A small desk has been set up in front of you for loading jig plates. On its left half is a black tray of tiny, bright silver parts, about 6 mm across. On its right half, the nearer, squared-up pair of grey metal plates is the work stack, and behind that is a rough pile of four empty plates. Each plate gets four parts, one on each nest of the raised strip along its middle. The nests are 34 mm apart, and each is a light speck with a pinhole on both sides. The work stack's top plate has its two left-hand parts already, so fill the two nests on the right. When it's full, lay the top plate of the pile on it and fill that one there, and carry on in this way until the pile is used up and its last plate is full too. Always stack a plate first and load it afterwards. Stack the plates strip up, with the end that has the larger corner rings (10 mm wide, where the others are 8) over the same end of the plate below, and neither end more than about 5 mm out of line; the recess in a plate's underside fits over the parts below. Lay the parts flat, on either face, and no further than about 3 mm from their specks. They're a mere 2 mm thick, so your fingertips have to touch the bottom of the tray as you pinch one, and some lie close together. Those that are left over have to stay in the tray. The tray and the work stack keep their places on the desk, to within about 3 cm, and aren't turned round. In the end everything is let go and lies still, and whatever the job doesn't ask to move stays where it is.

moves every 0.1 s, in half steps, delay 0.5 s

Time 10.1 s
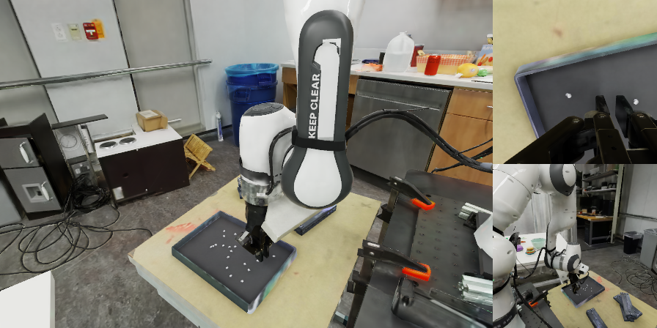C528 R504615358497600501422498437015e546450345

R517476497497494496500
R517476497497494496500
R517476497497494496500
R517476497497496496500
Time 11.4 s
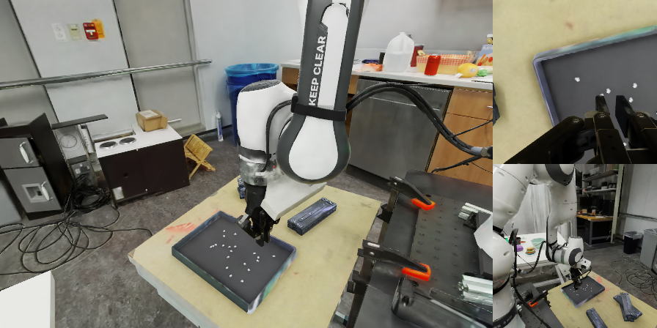C528 R505607360499600500423499437015e552442346

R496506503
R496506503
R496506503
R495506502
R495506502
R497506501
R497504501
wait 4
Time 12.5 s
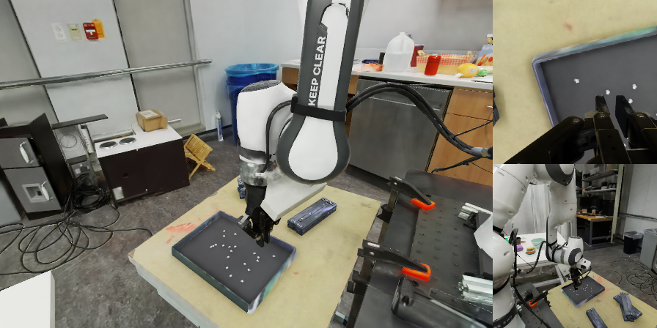C528 R505607360499600500423499437015e552442346

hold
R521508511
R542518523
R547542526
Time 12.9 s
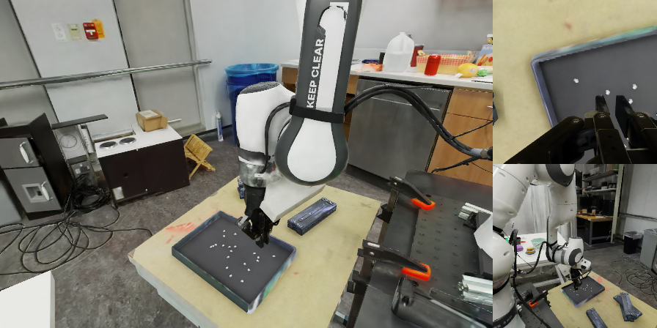C528 R505608360500600500423499437015e551443346

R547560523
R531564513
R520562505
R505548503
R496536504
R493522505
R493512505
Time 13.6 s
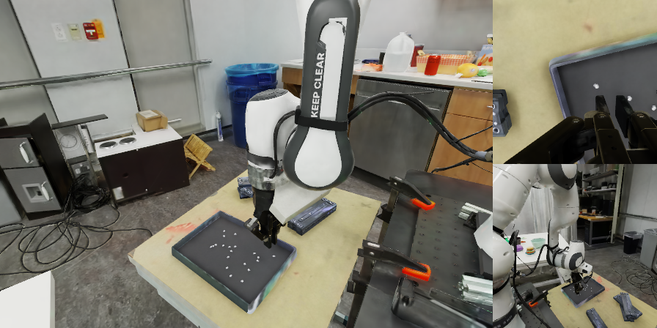C528 R510613363501600500422501437015e550446348

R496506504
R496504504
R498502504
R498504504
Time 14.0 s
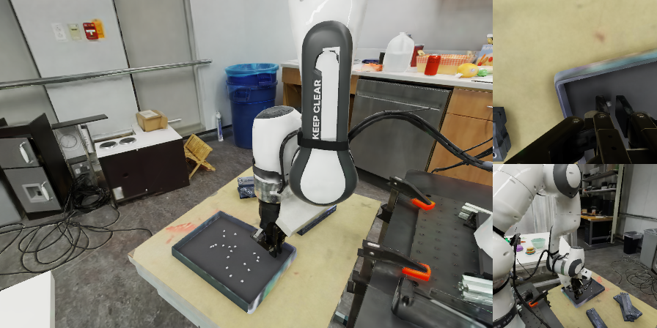C528 R512620363501600500422501437015e546452350

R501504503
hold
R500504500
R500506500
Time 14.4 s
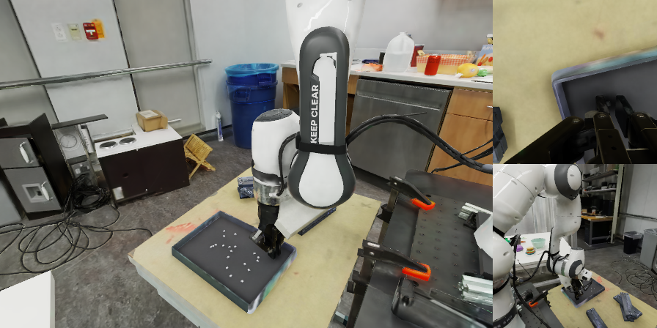C528 R512621364500600500422500437015e545453351

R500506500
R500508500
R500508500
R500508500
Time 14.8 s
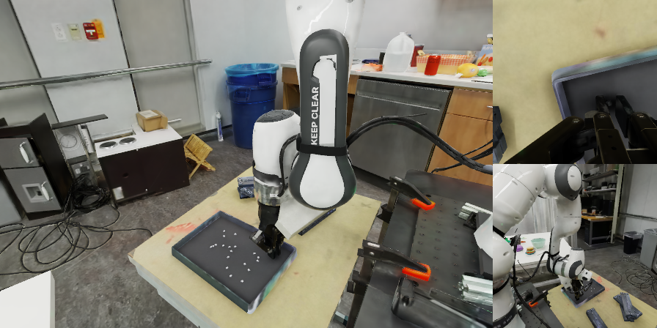C528 R512622364500600500422500437015e545454351

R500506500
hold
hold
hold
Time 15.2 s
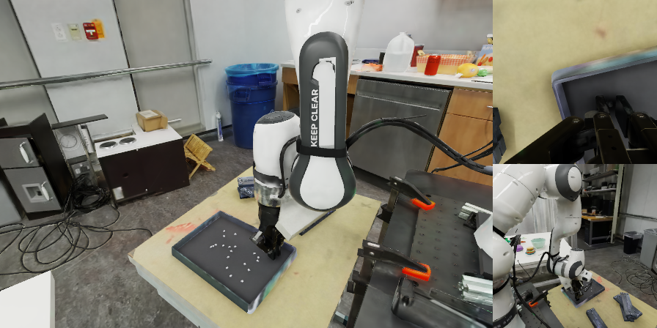C528 R512622364499600500422500437015e545455351

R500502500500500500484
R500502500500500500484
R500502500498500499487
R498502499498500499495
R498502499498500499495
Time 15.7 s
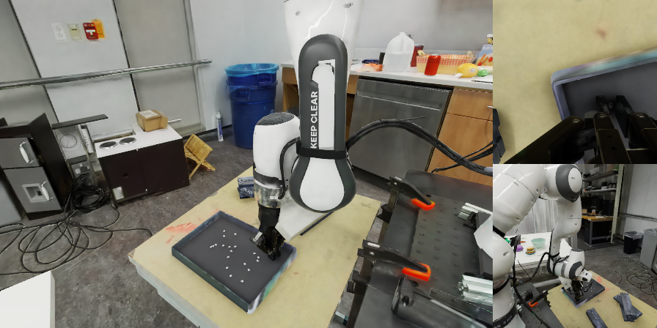C528 R512623364499600500422500437015e544455351

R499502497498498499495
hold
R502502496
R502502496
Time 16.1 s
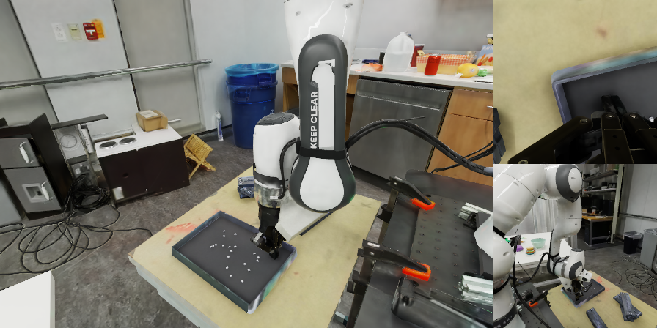C528 R512623364499600500422500437005e544455351

hold
hold
hold
R502476496
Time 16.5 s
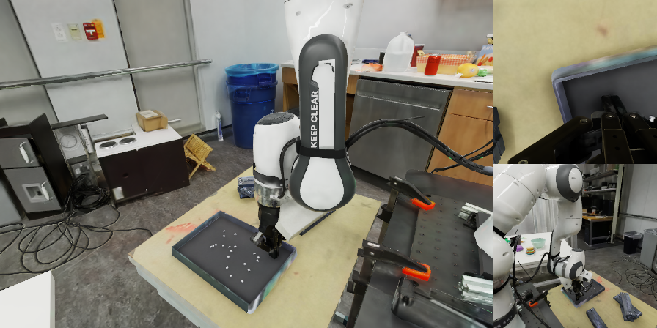C528 R512623364499600500423499437005e544455352

R502450496
R525424521
R549402549
R586406583
R613418601
R628438606
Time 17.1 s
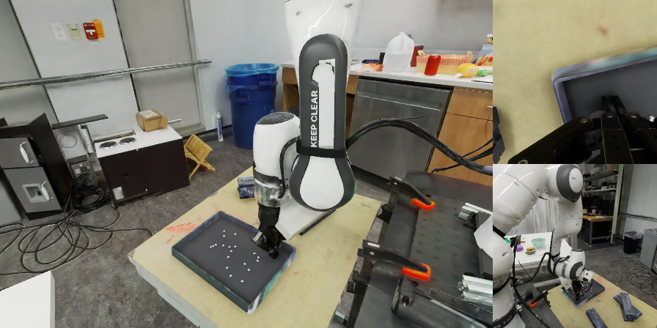C528 R511623364499600499423499437005e545455352

R633456606
R627466604
R623472604
R614476599
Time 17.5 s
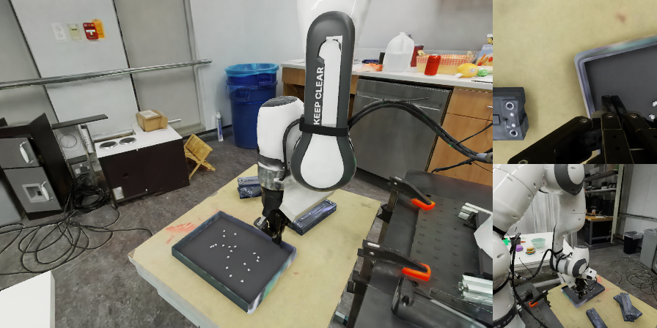C528 R516616372499600499423499436005e552449356

R608482596
R590490580
R570498566
R544510542
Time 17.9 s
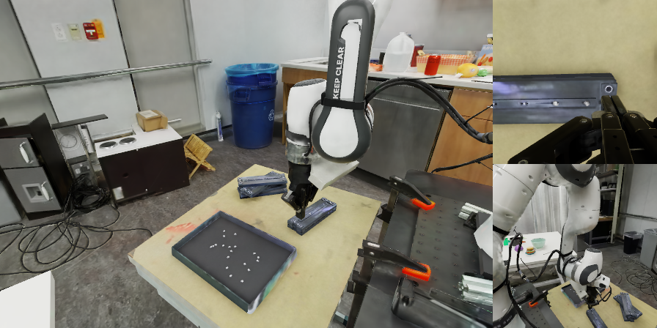C528 R534612390500600499423499437005e564445368

R524522523
R509526509
R503526504
R500516504
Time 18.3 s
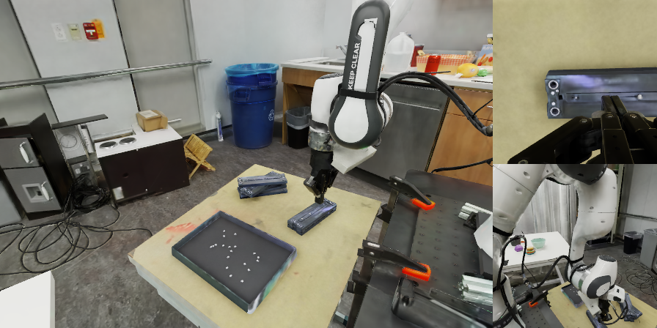C528 R550612405499600499423499437005e575445376

R499506506
R498500508
R499494506
R500494504
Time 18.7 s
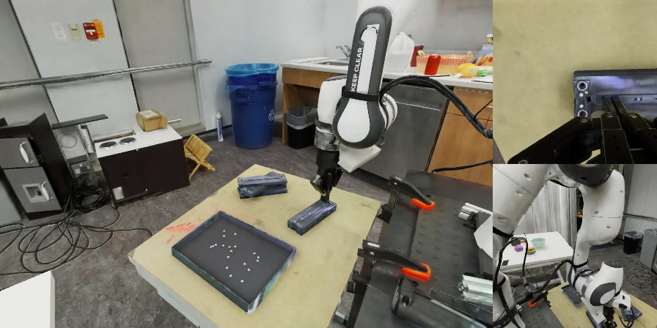C528 R554615408500600498423499437005e578447380

R500496500
R501498498
R502500496
R503502495
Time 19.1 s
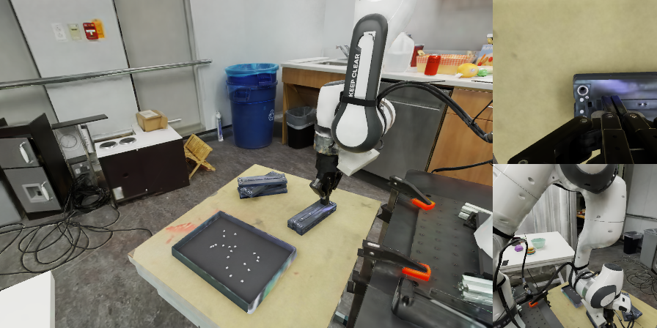C528 R554617408500600498423498437005e577450382

R504504496
R503506495
R503506495
R503504495
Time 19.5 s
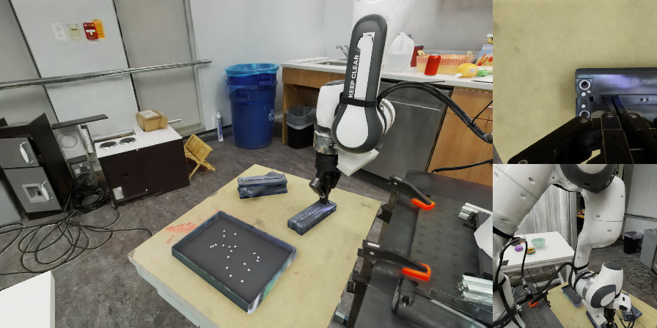C528 R554617409500600500423499436005e576450381

R502504496
R502502496
hold
hold
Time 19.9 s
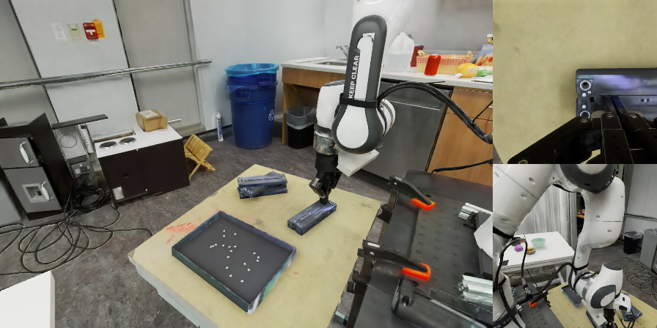C528 R554617409500600500423500436005e575450381

hold
hold
R501500498500504500514
R500500500500502500511
R500500500500502500510
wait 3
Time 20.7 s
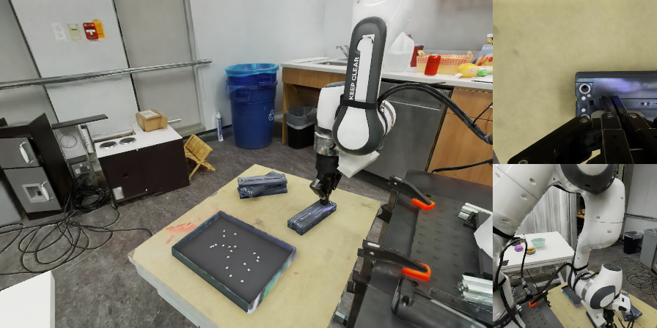C528 R554618409500600499423499436005e575450381

hold
hold
hold
hold
